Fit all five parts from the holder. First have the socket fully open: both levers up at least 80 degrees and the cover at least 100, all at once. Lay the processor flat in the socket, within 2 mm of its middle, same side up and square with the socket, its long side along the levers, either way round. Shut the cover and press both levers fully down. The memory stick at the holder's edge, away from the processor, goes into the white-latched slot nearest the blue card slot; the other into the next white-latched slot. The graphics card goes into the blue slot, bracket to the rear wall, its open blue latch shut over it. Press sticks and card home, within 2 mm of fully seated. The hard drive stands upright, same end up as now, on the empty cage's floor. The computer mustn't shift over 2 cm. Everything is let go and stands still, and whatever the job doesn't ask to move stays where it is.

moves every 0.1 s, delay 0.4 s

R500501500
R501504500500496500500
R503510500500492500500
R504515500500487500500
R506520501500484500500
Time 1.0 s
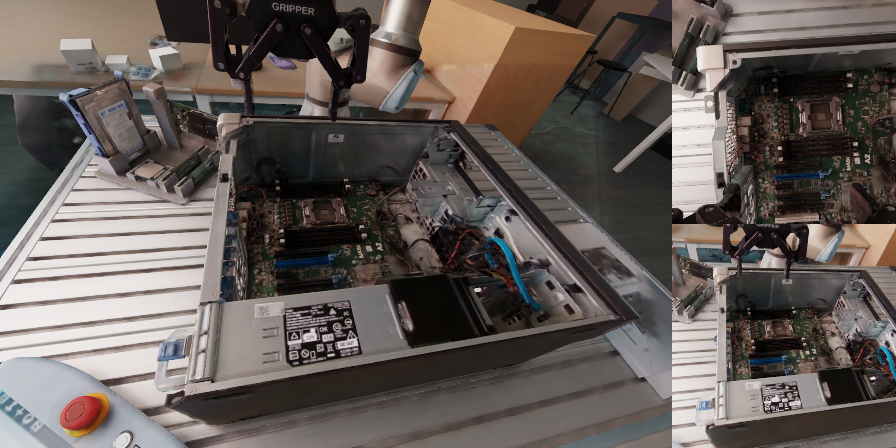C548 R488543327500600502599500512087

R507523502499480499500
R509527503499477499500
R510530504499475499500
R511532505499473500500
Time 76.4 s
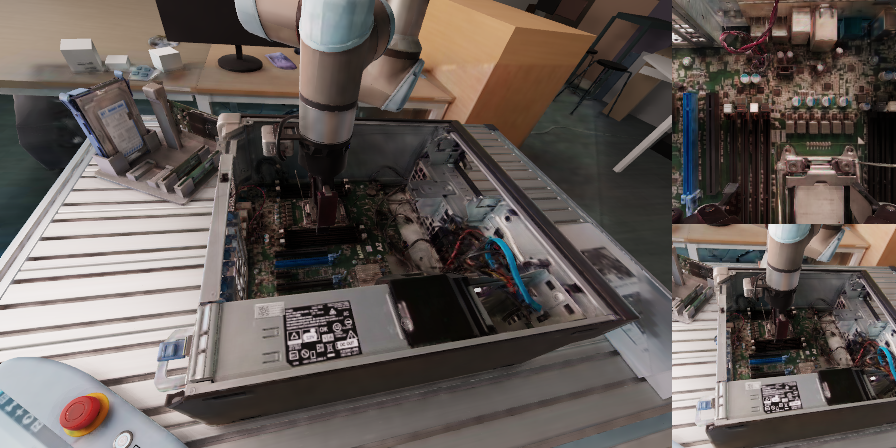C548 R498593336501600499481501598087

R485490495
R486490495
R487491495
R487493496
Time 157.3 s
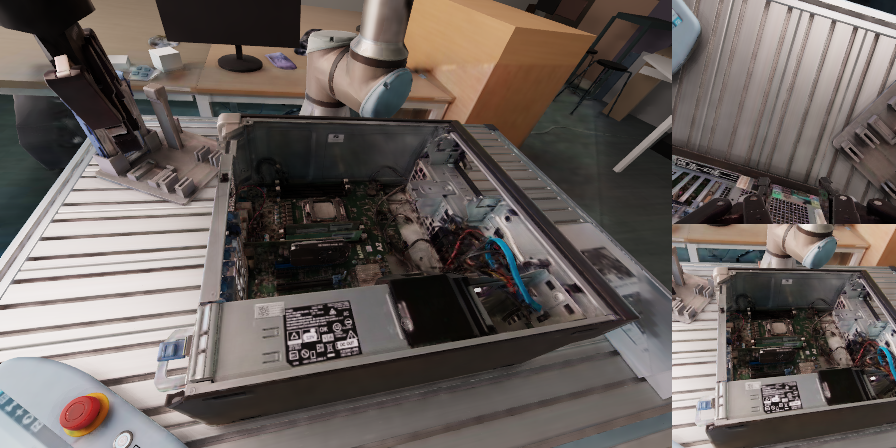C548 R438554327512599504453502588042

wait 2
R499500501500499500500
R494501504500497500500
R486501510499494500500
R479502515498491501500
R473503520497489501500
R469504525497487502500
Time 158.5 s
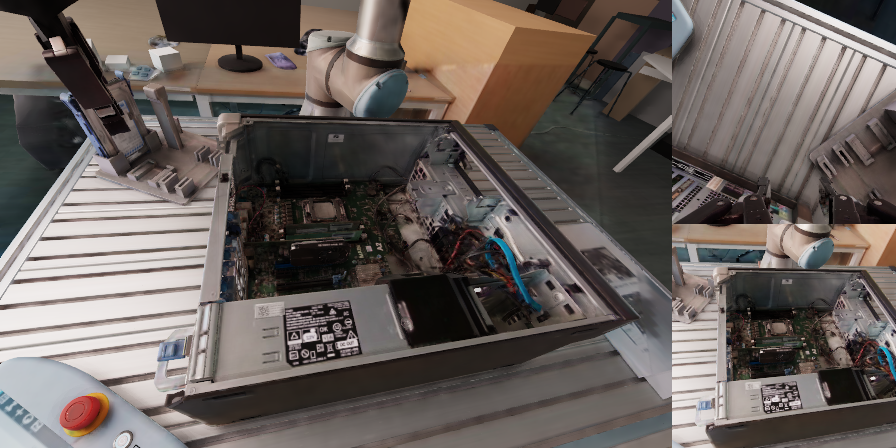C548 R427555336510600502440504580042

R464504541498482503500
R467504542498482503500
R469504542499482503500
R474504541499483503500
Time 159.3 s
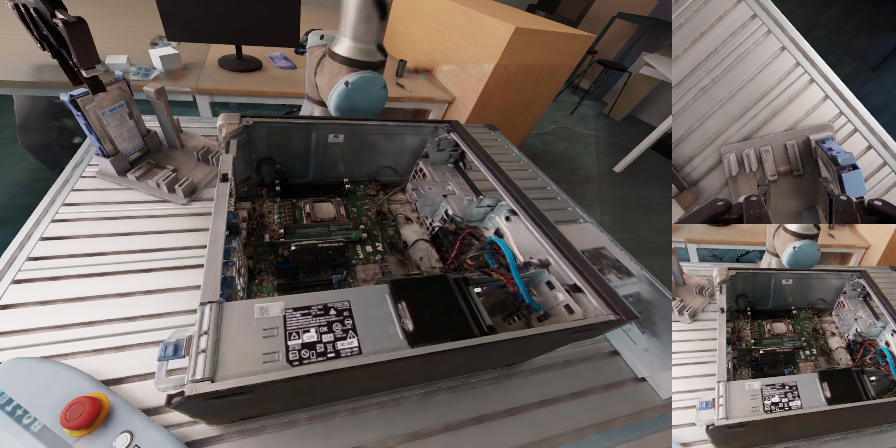C548 R402558364503600499411503545042

R494501513500495501500
R497501506
hold
hold
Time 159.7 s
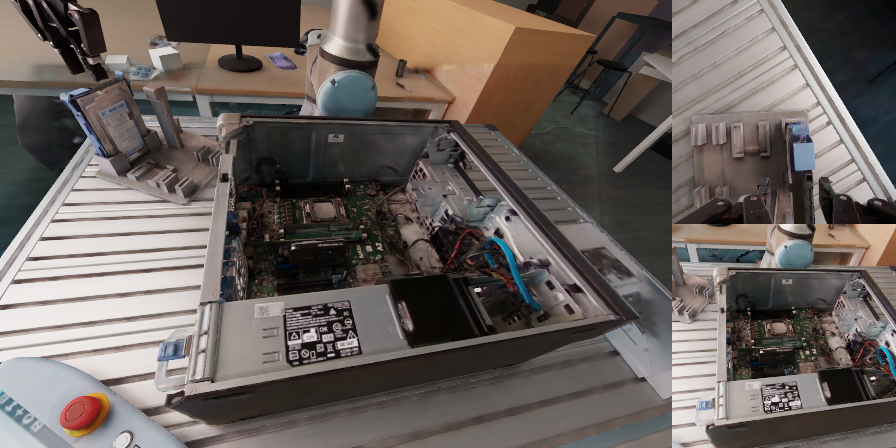C548 R396559375500600499405501532042

hold
hold
R500504499
R500507499
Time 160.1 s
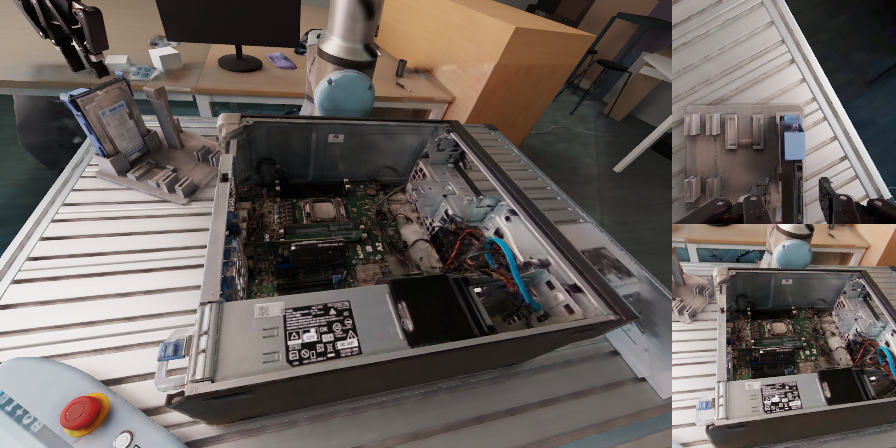C548 R396559377500600499405500530042

R500510499
R500509500
R500508500
R500506500
R500505500
R500506500
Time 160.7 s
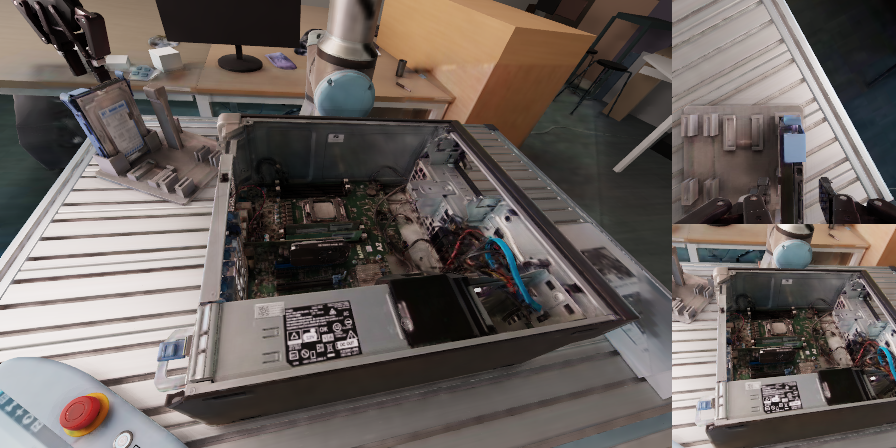C548 R395562377500600499405500530042

R500506500
R500506500
R500505500
R500505500
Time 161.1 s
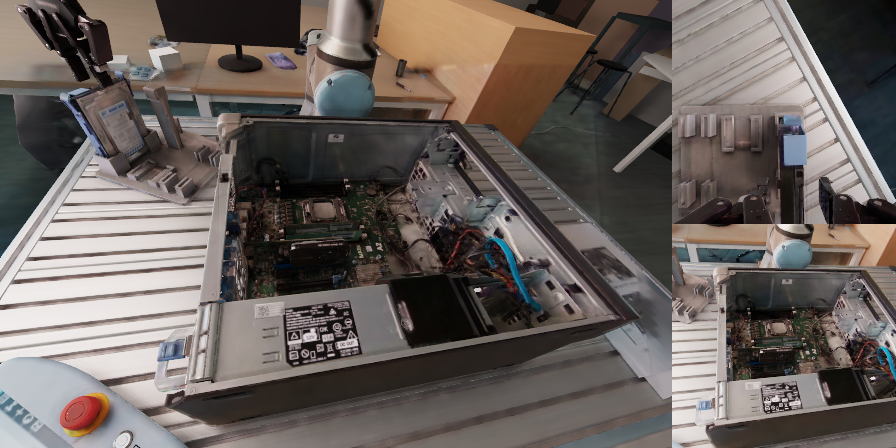C548 R395563377500600499405500530042

R500504500
R500504500
R500504500
R500504499
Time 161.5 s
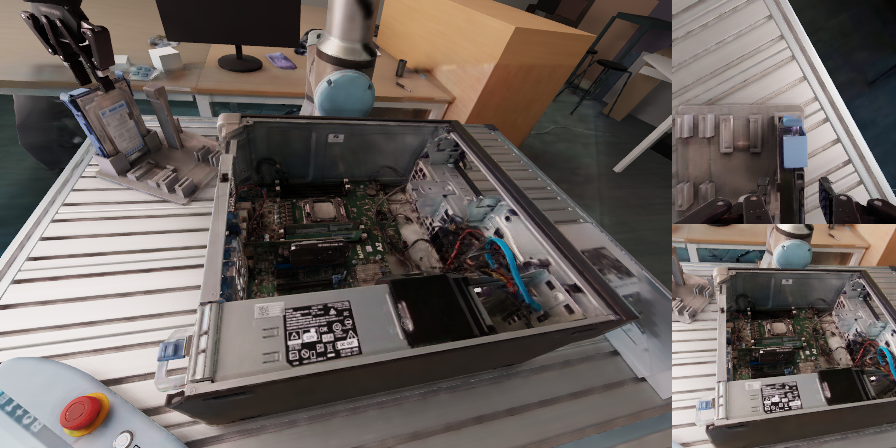C548 R395565377500600499405500530042

R501503499
R501503500
R501504500
R500503500
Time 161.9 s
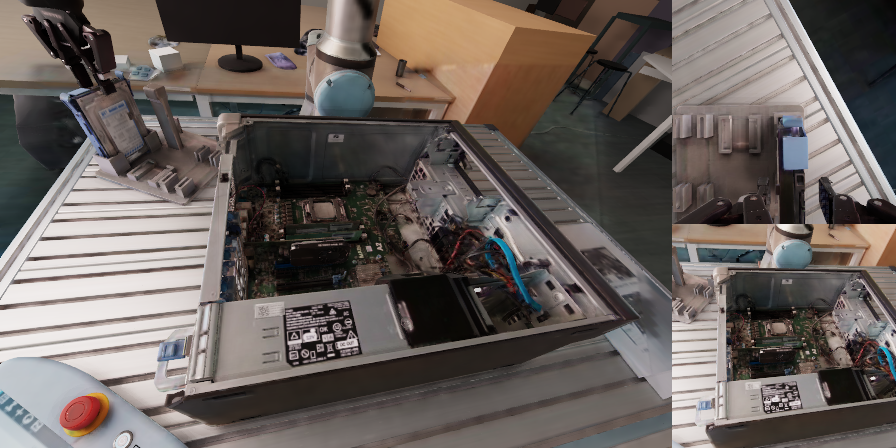C548 R395566377500600499405500530042

R500504500
R500503500
R500504500
R500503500
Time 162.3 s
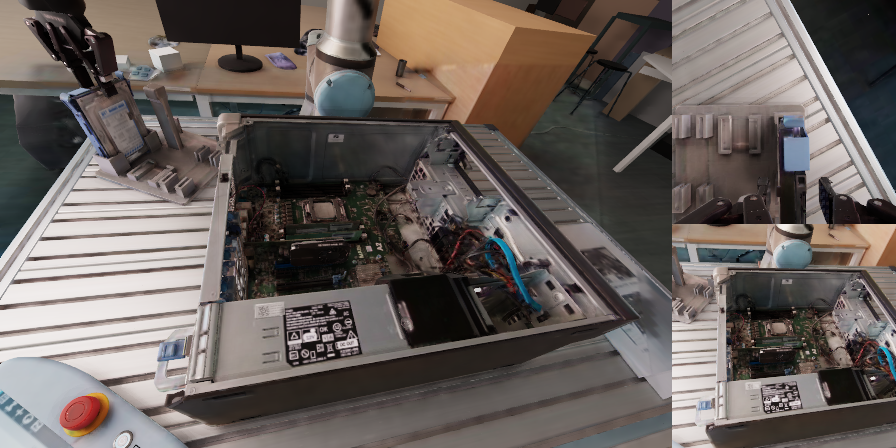C548 R395567377500600499405500530042

R500502500500499500460
R500501500500499500460
R500501500500500500461
R500501500500500500477
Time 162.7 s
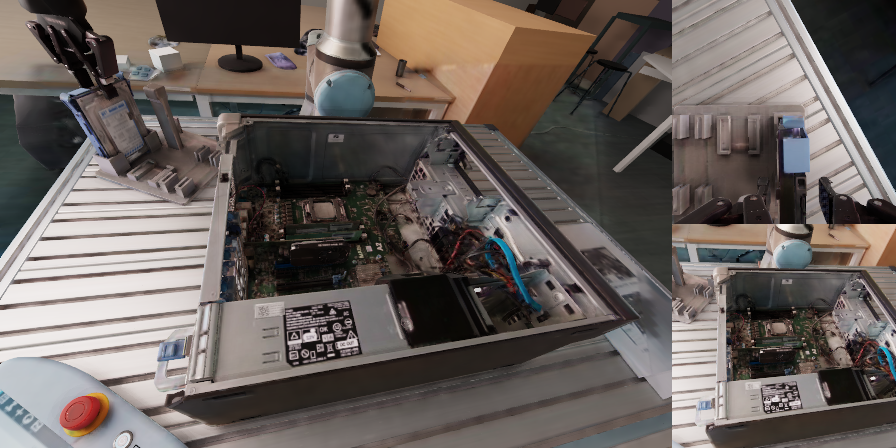C548 R395568377500600499405500530042

R500501500500500500479
R501501500500500500479
R501501500500500499479
hold
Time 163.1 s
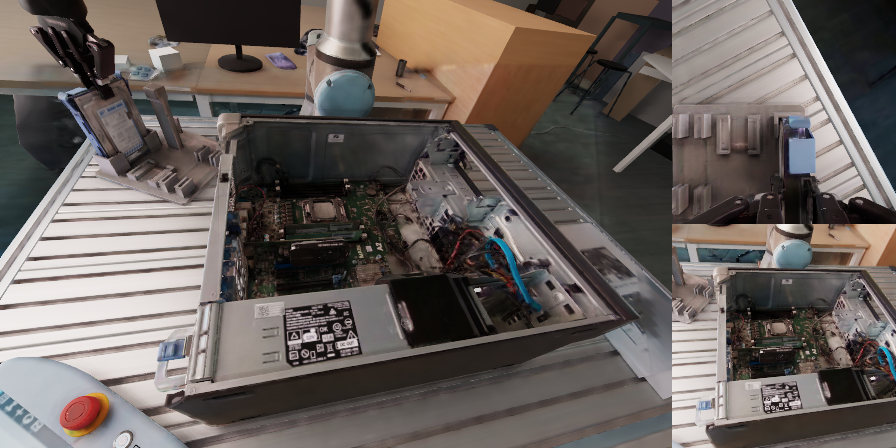C548 R395568377500600499404500530022

hold
hold
hold
hold
hold
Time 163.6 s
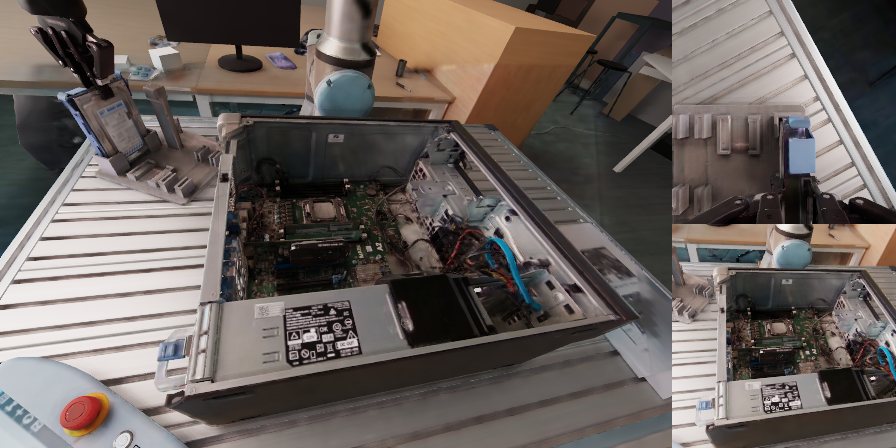C548 R395568377500600499404500530022

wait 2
R501495500
R501489500
R500483500
R498481500
R499481500
R499482500
R499482500
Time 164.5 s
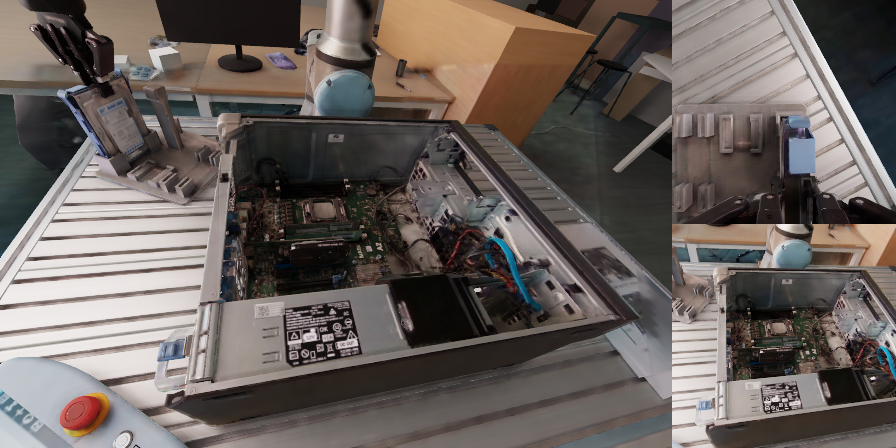C548 R396566377501600499404501530022

R499485499
R499490499
R499496499
R499498500
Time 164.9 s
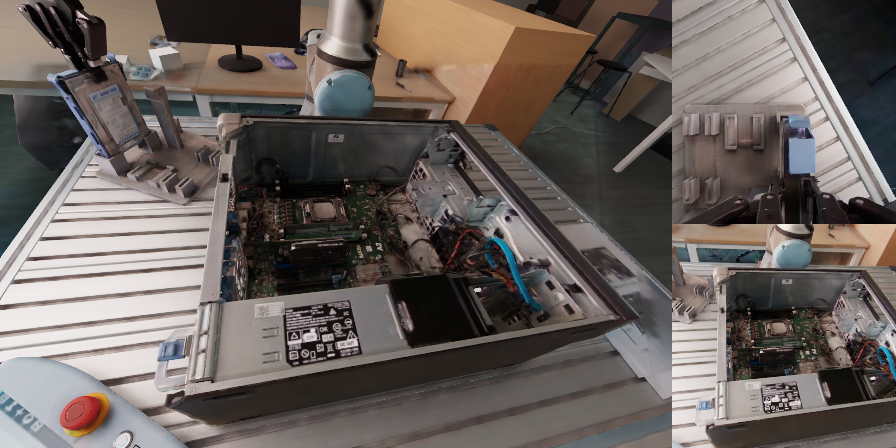C548 R396560377501600499404501530022

hold
hold
hold
hold
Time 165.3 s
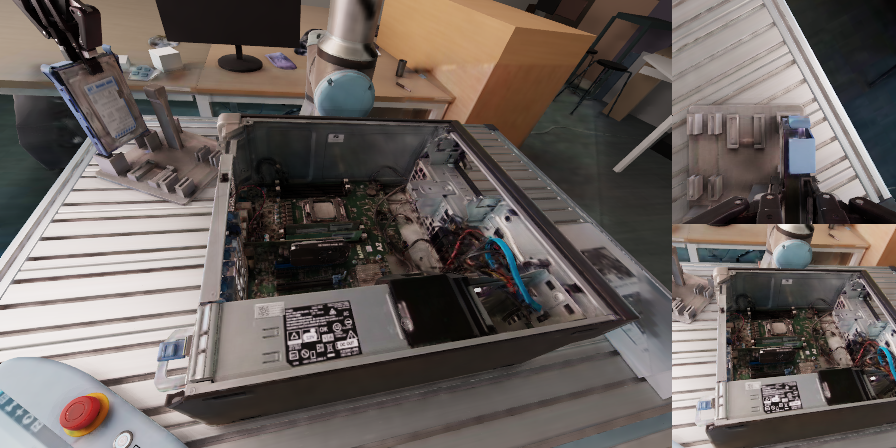C548 R395557377500600499404501529022

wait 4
R501499498
R503496492500501500490
R506491484500503500490
R509486475500505500490
R513482467500507500490
R518479460500508500490
R523475455500509500490
R529472451501510500490
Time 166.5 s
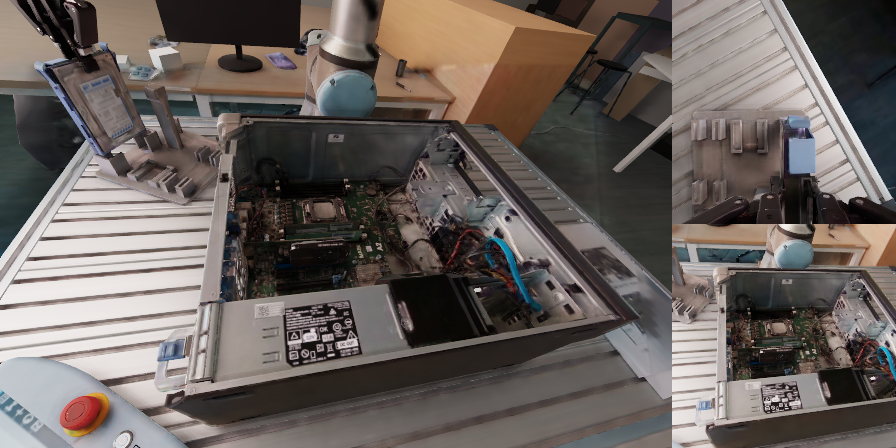C548 R397555372500600499405501532022

R534469448501511499490
R540468448501512499490
R545466448500512499490
R551466450500513500490
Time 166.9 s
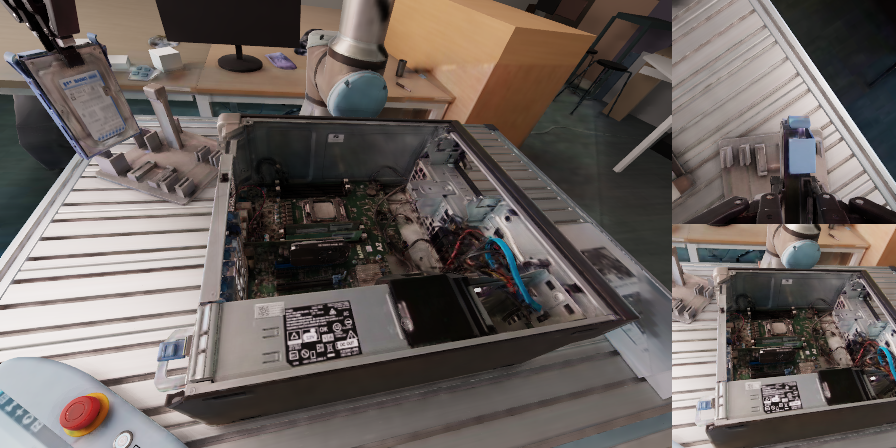C548 R405546356500600499409501542022

R555463452500513500490
R559464456500513500490
R561464461500512499490
R562466466501512499490
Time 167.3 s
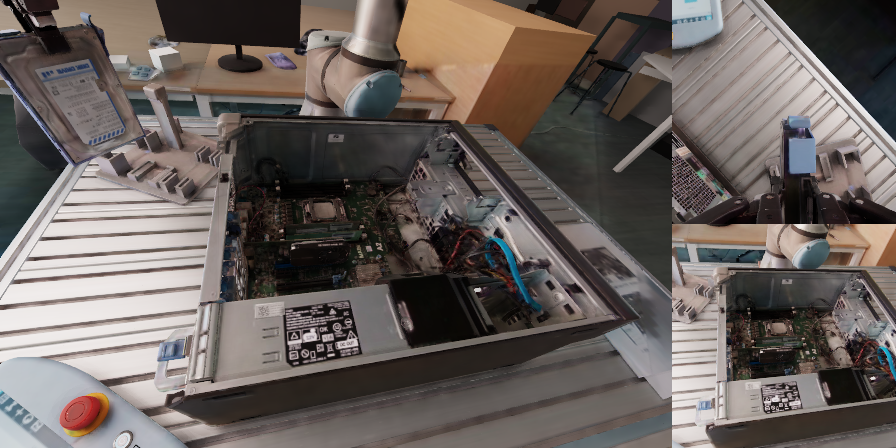C548 R418535339501600499416501554022

R561467472501512499490
R559469477501511500490
R556473482500510500490
R551474486500509500490
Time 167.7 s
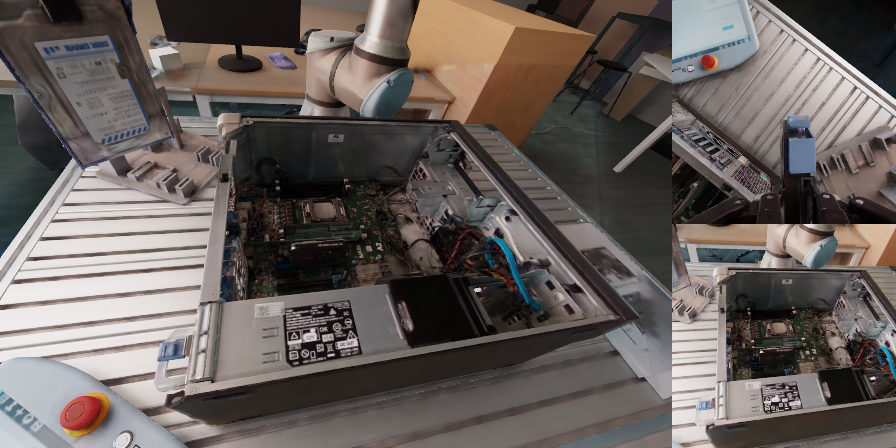C548 R439522323501600499426501567022

R544479491501508500490
R536482494501506500490
R526488496501504500490
R515493498
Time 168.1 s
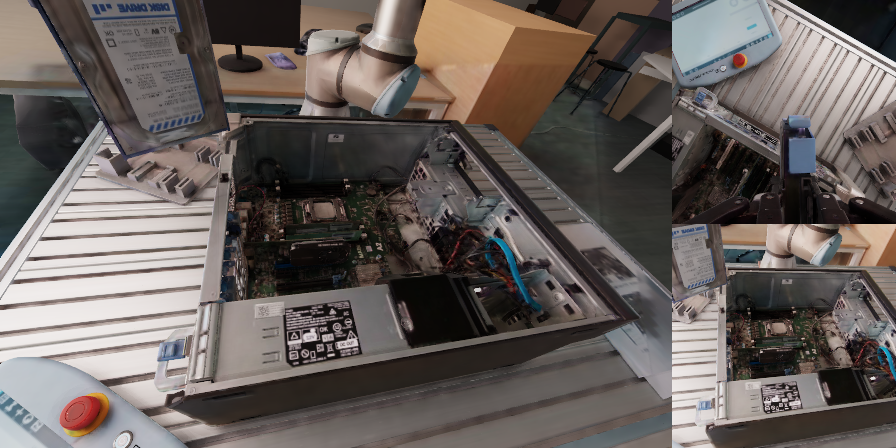C548 R463509314501600500437501577022

R507498499
hold
hold
hold
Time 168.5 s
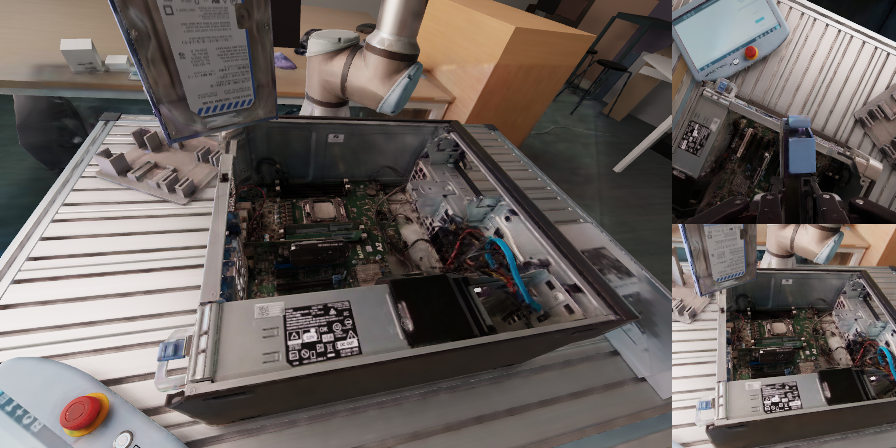C548 R473504313501600500441500581022

hold
R502501498500501500490
R510503491500503500490
R522505482500505500490
R535508473500507500490
R547510467500508500490
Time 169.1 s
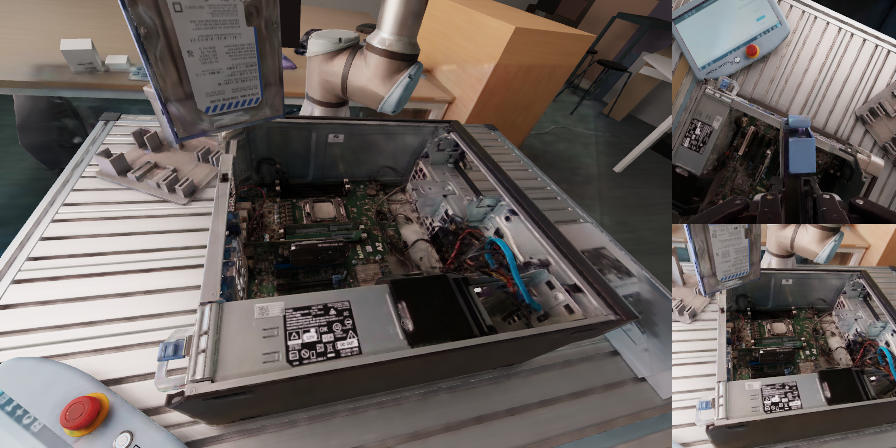C548 R474504313501600501441500581022

R558512463500510500490
R569514462500511499490
R577517464500513499490
R584519467500513499490
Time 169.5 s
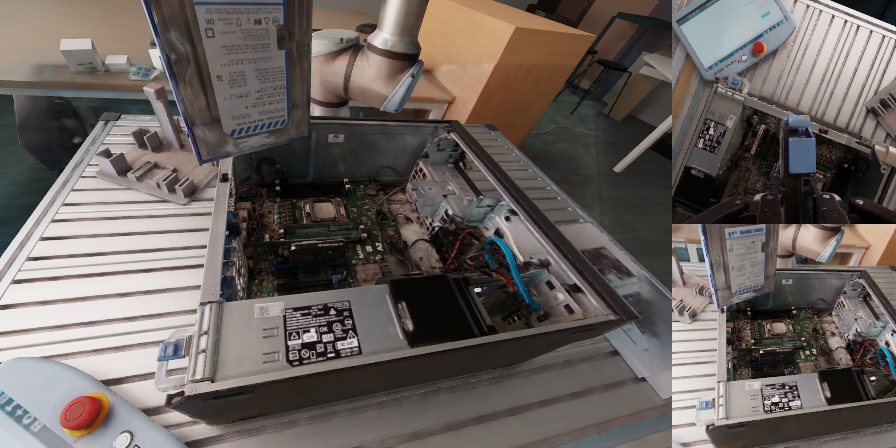C548 R485506304501600501448500585022

R588520473500513500490
R589520479500512500490
R585519486501511500490
R577518491501510499490
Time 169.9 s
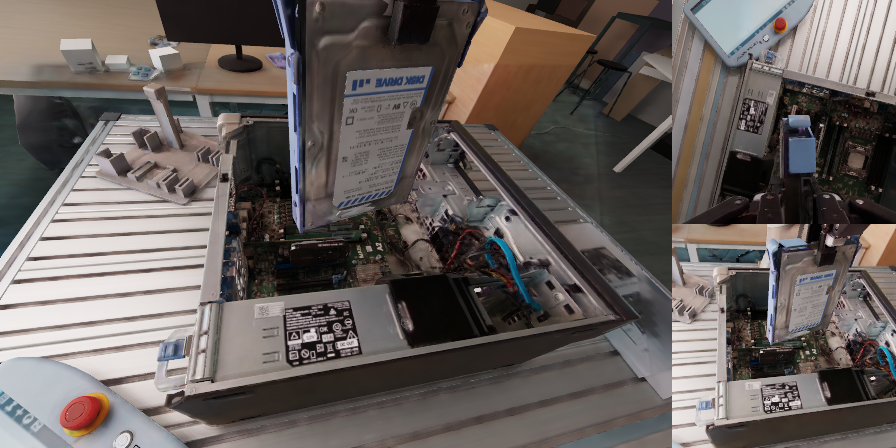C548 R508511292502600500460501592022

R566515495500508499490
R551512498500506500490
R532507500500504500490
R513504500
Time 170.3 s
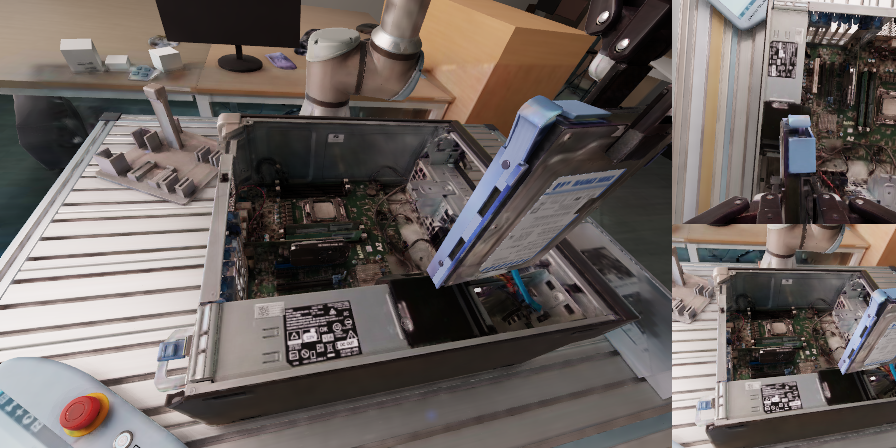C548 R540518285502600501474500597022

R503502500
hold
hold
hold
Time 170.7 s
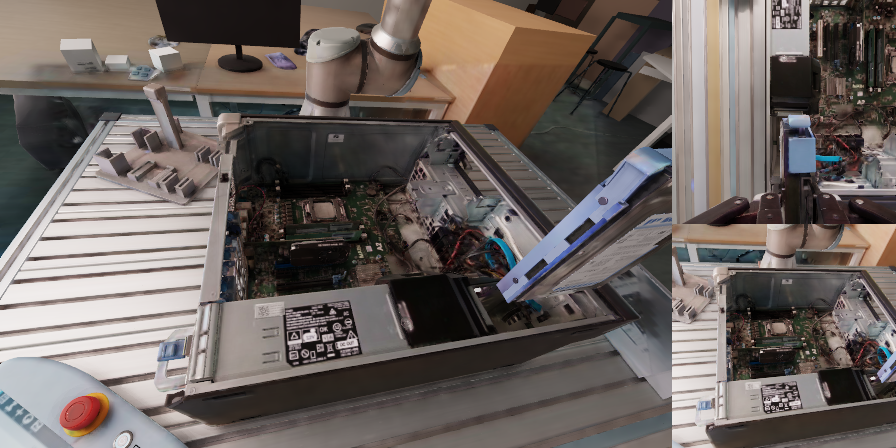C548 R557522284503600500481500598022

R500507500
R500512500
R500512500
R500510500
R500510500
R500511501
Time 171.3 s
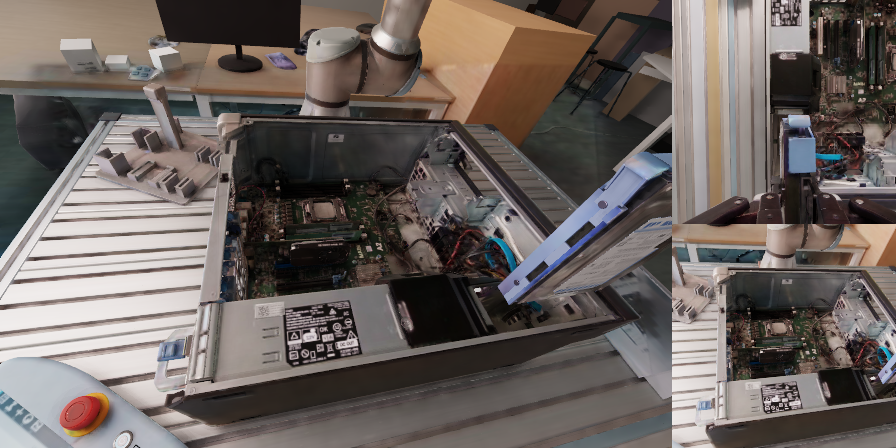C548 R557524284503600500482500598022

R500509500
R500506500
R500504500
R500504500
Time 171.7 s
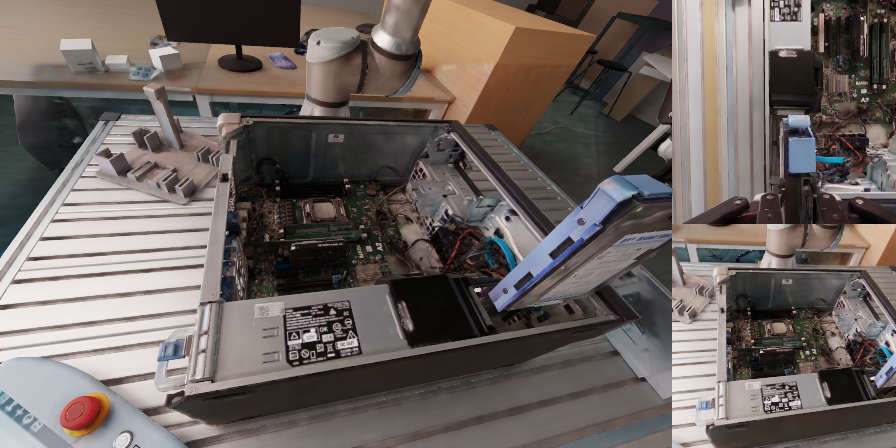C548 R557528284503600500482500598022

R500504500
R499502500
R498502500
R498501500
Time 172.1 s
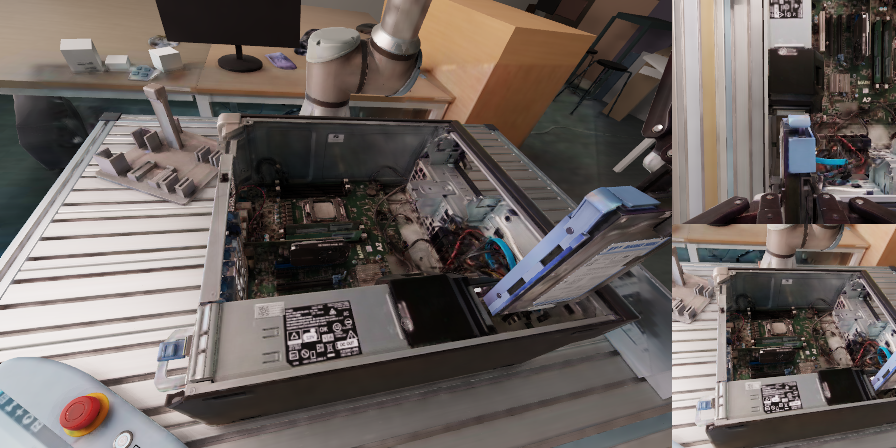C548 R557530284503600501482500598022

R498502500
R499503500
R500504501
R502507501500500501490
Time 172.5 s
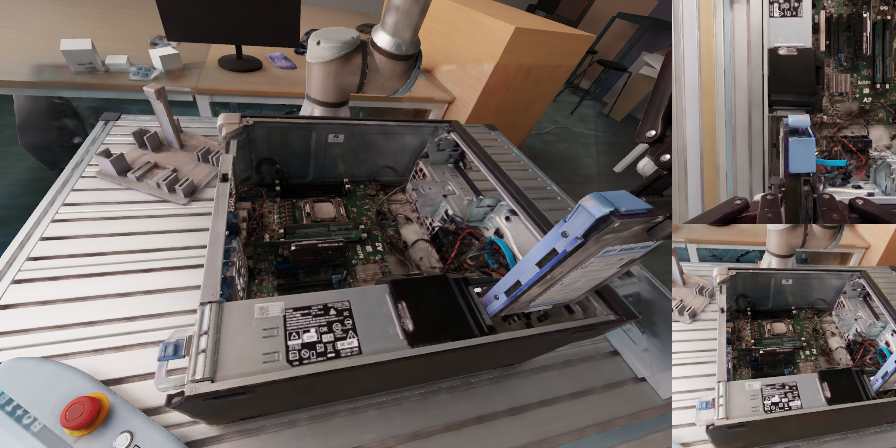C548 R557531284503600501482500598022

R502509502
R500500500500500500490
R500500500
R498492501
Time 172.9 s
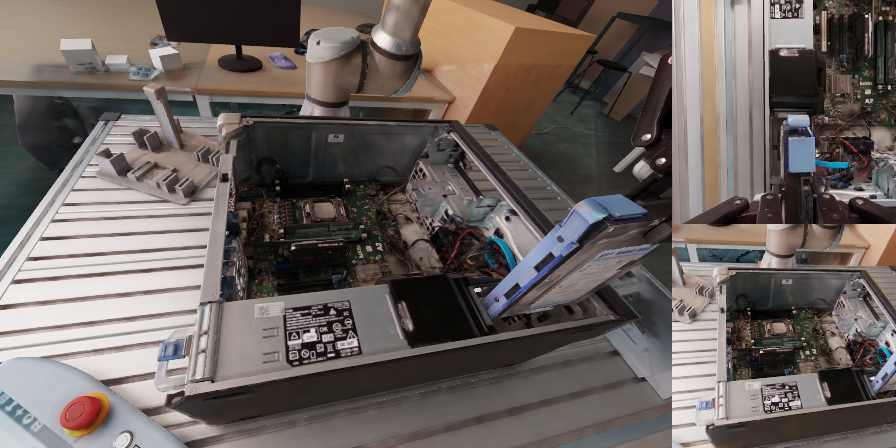C548 R556531284503600500482500598022

R499492500
R499496499
R500498499
hold
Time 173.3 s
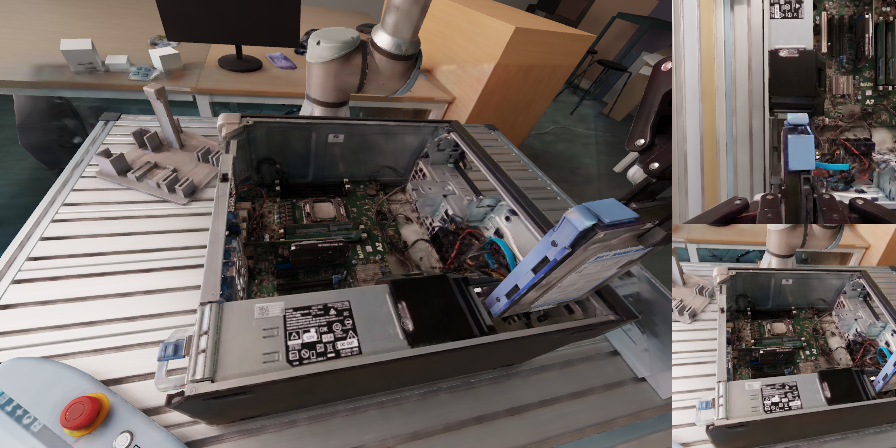C548 R556532284503600500482500598022

hold
hold
hold
R498499500499500500490
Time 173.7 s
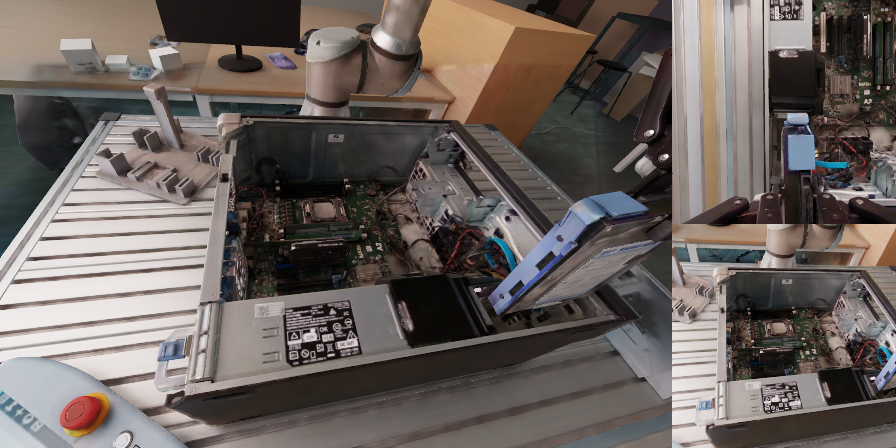C548 R556530283503600500482500598022

R497499501498500501490
R497499501
R497499501
R498499500499500501490
R497500500
R498499500
R498499501
R497499500
